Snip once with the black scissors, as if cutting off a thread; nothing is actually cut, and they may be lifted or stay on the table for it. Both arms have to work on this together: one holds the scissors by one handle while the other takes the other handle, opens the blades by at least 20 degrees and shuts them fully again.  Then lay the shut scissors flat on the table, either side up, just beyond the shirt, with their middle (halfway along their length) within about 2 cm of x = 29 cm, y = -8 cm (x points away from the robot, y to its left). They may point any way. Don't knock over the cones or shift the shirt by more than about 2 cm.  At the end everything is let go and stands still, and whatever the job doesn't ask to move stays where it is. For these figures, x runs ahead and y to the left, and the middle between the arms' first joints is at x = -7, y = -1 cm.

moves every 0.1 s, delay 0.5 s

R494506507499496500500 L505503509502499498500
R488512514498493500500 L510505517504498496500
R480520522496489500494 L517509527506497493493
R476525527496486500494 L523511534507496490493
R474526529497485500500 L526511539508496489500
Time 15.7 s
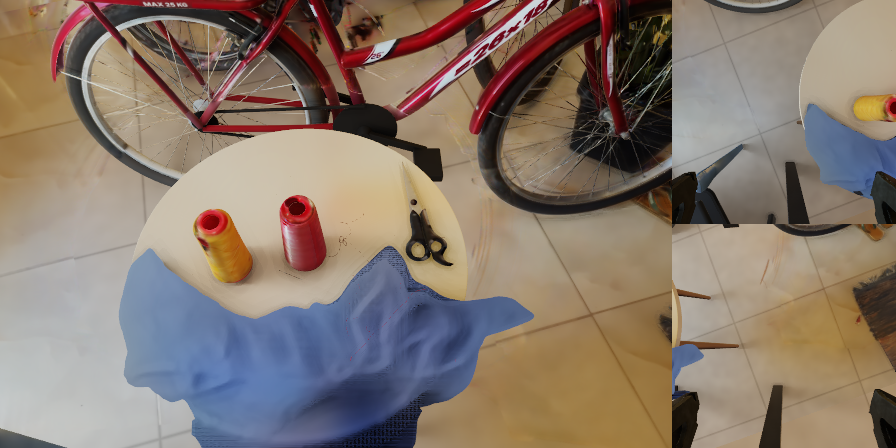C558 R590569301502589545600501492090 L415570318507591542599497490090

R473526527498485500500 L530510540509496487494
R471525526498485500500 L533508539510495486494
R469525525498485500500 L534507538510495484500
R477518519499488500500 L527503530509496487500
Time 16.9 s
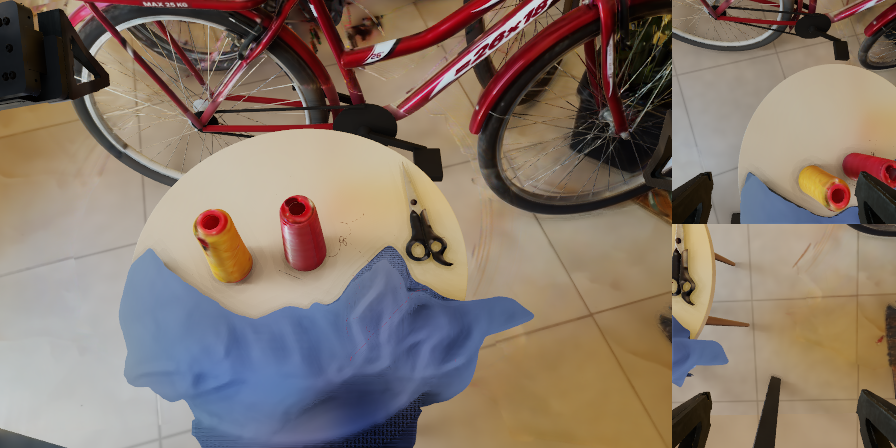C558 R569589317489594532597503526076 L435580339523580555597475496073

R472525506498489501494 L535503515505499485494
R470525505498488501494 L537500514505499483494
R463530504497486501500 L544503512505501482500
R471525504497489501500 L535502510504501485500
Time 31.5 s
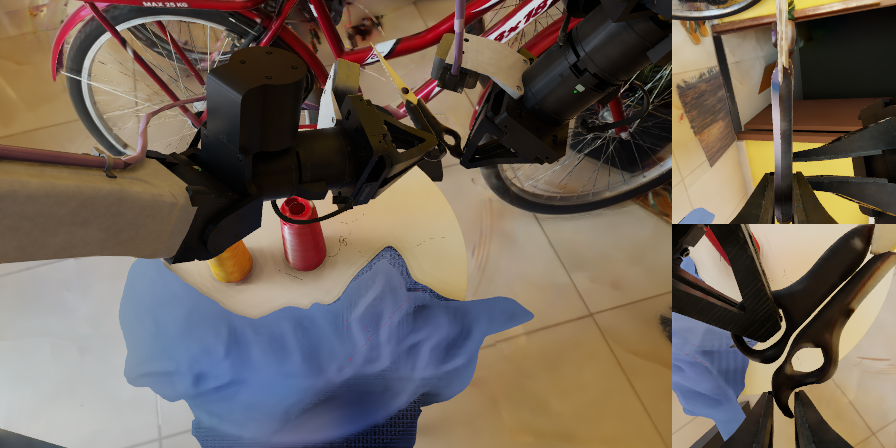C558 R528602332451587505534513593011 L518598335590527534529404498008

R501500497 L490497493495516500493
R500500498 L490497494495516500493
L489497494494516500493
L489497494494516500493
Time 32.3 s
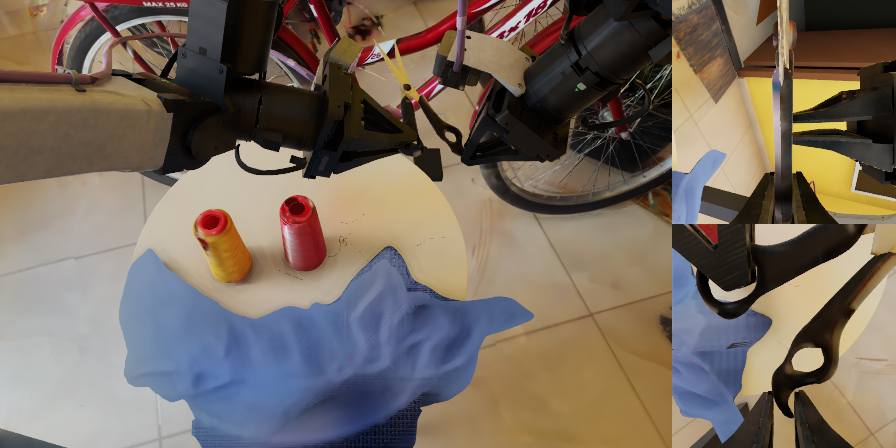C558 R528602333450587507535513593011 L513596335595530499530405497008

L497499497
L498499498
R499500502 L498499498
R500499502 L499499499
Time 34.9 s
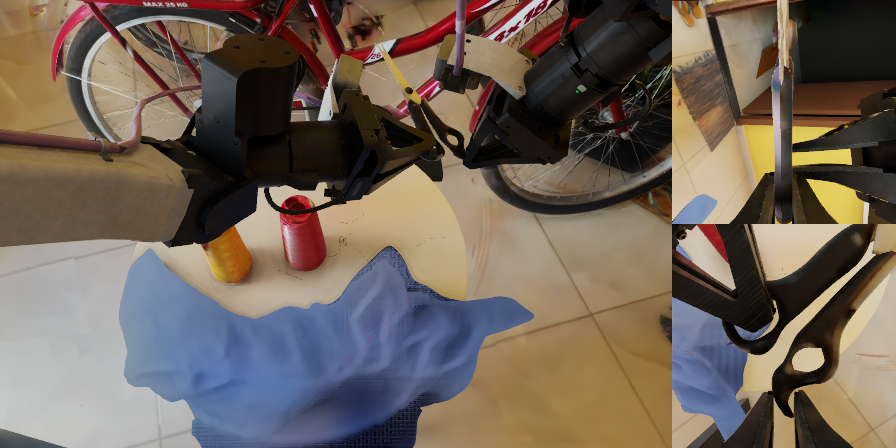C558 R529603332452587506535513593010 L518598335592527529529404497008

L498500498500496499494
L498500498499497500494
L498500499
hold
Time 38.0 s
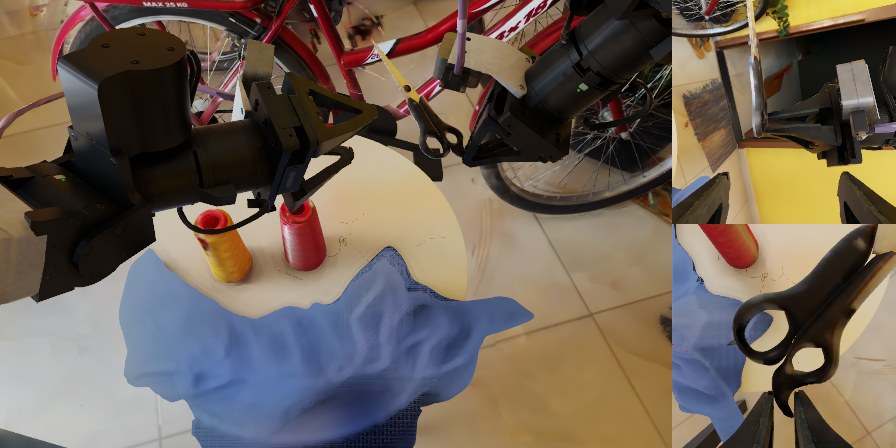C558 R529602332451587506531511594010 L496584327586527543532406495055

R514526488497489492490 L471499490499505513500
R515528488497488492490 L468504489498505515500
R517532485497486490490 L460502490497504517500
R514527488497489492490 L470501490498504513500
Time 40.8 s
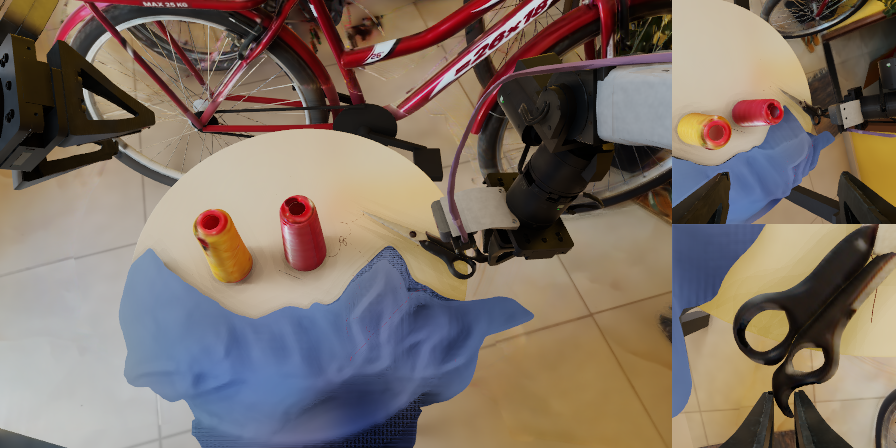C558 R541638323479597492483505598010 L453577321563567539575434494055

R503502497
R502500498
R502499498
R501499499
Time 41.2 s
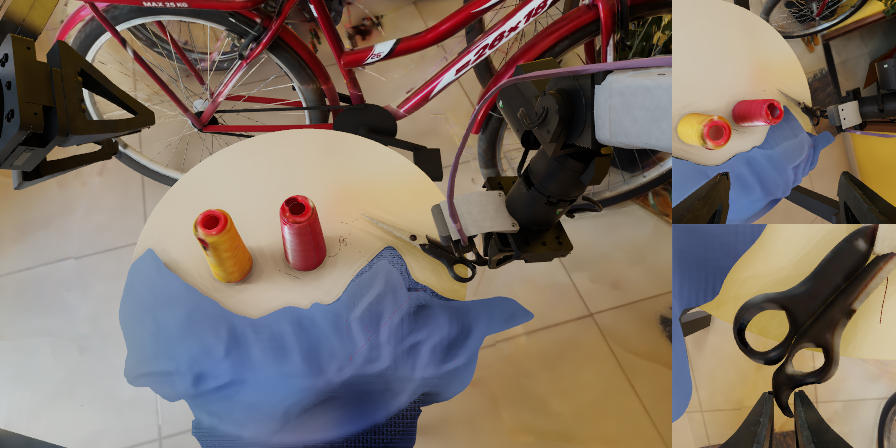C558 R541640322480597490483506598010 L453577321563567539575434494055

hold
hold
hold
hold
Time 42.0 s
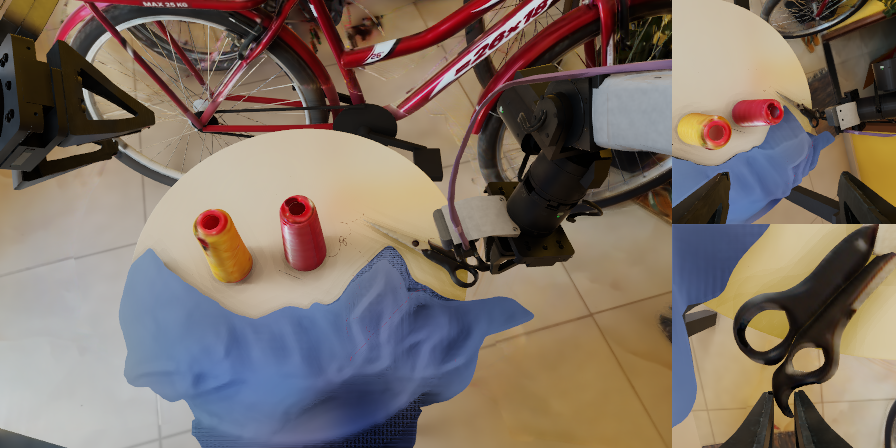C558 R542641321480597488483509598010 L453577321563567539575434494055

R500504501
R500505501
R499506502
R499505502
R499504502
R499502503502500500524
R499502502502500500524
R499502502502500500519
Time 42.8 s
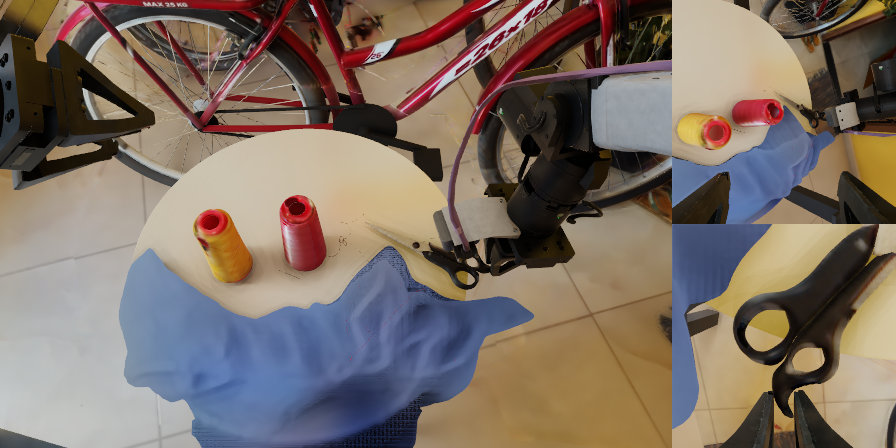C558 R542641320480597487484510598010 L453577321563567539575434494055

R499502502
hold
hold
R501495500
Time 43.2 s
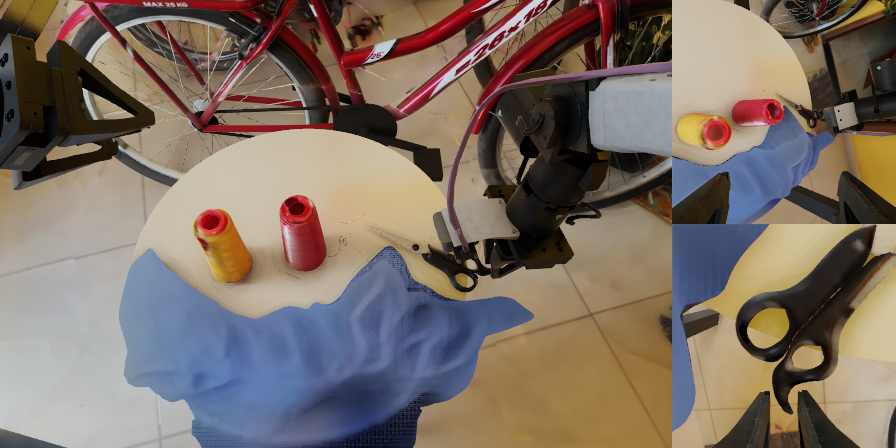C558 R542642321480597487484510598032 L453577321563567539575434494055

R502488499
R503476499
R505465498
R509449497
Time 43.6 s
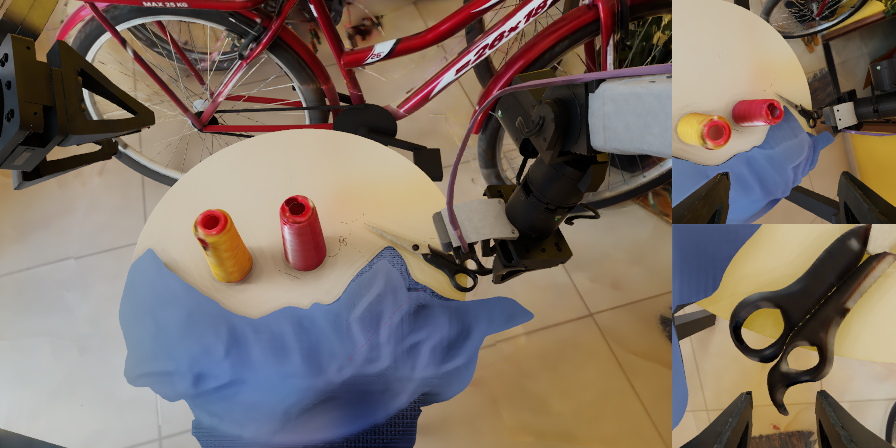C558 R542643321480597488484508598033 L453577321563567540575434494055

R511439497
R512442494
R511451490
R508468489
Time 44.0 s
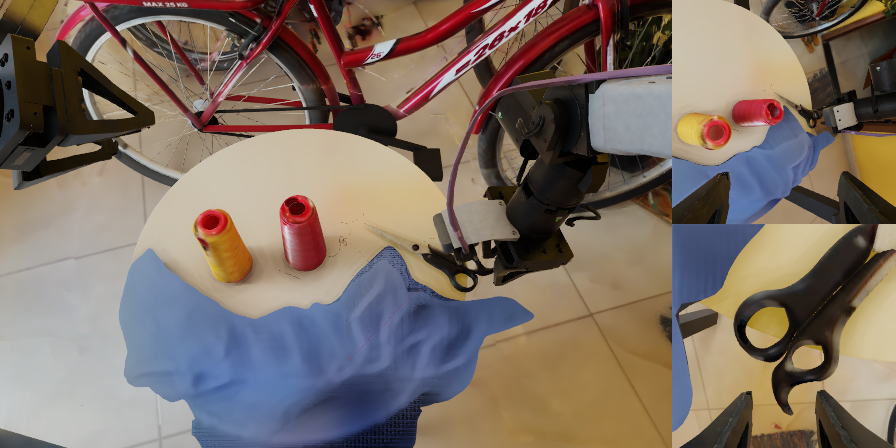C558 R542642320481597487484510598033 L453577321563567540575434494055

R505480492498497500500
R502486496
R501487499
R501488501
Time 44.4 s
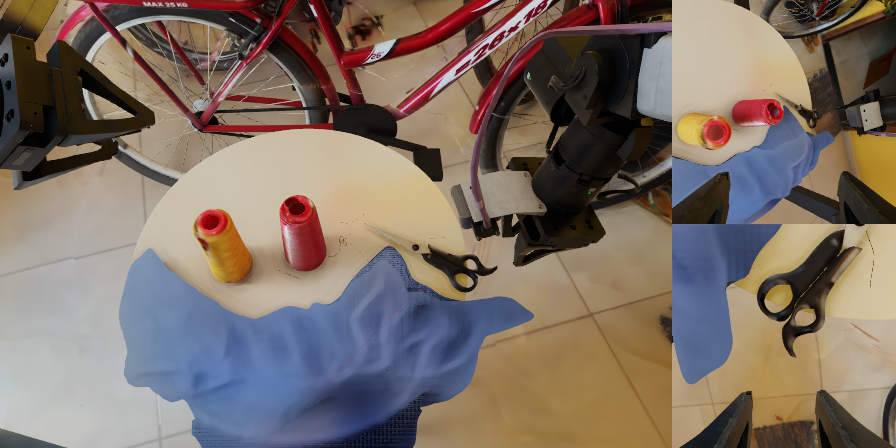C558 R545628320480598490486507599033 L453577321563567540575434494055

R501489501
R501490502
R500493501
R500494500
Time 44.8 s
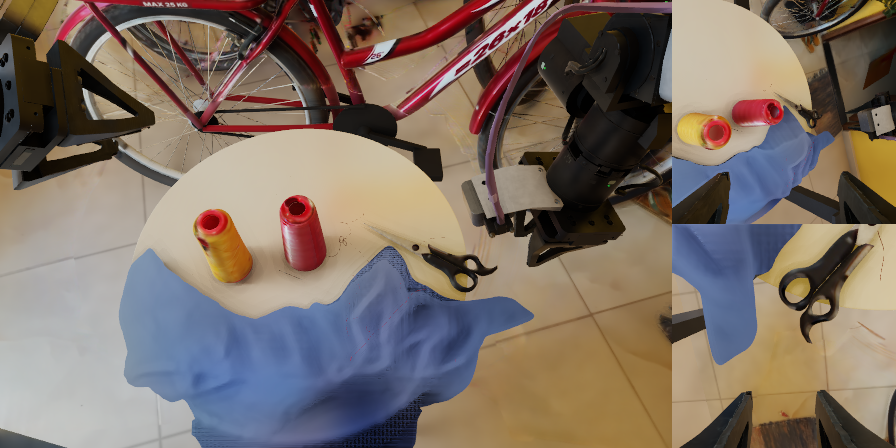C558 R546624318481597487485510598033 L453577321563567540575434494055

R499496500
hold
hold
hold
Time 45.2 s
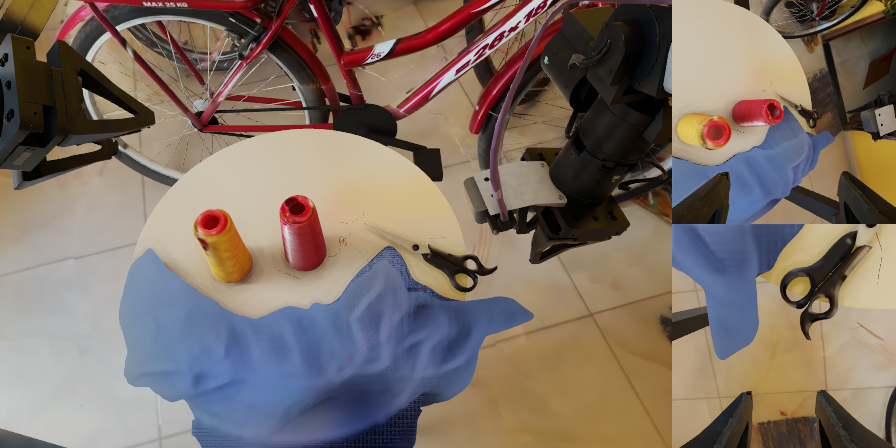C558 R547623318481597487484510598033 L453577321563567540575434494055

hold
hold
hold
hold
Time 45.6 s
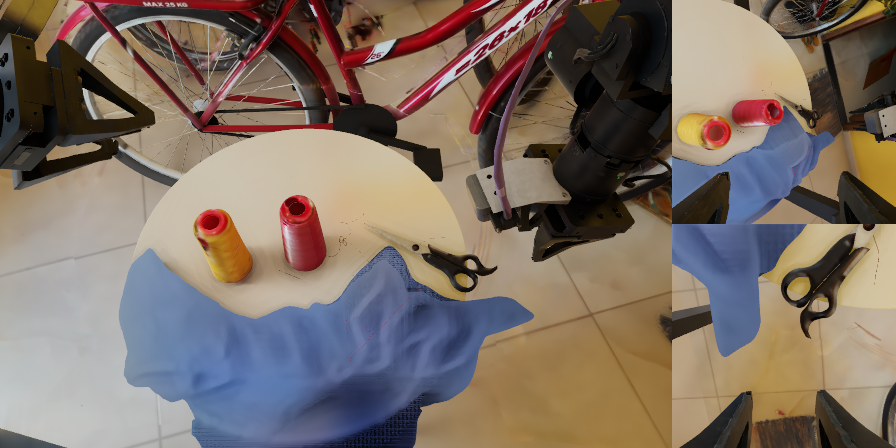C558 R547621318481597488483509598033 L453577321563567540575434494055

hold
hold
hold
hold
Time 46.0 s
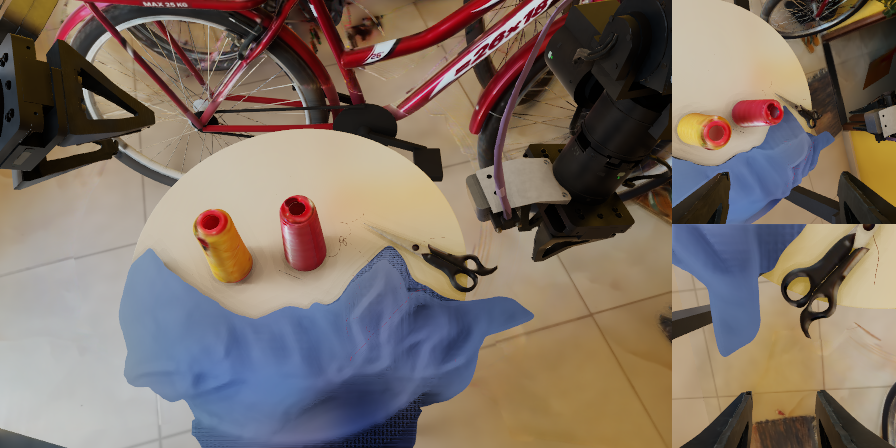C558 R547621318481597488483509598033 L453577321563567540575434494055

hold
hold
hold
hold
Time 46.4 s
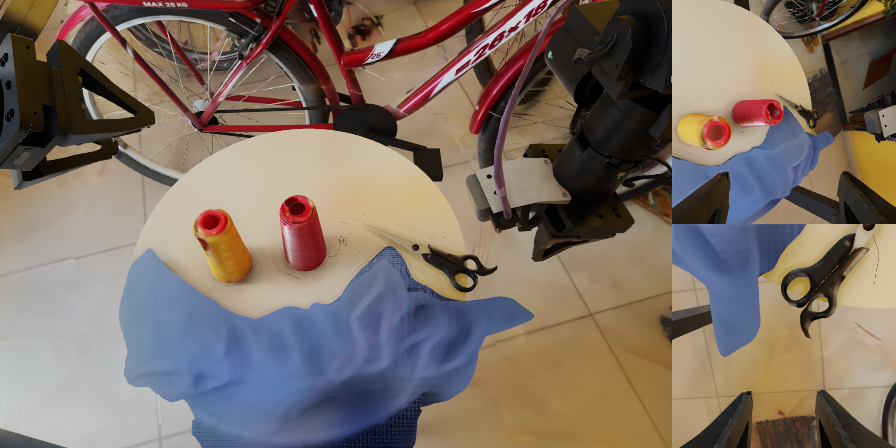C558 R547621318481597488483509598033 L453577321563567540575434494055

done
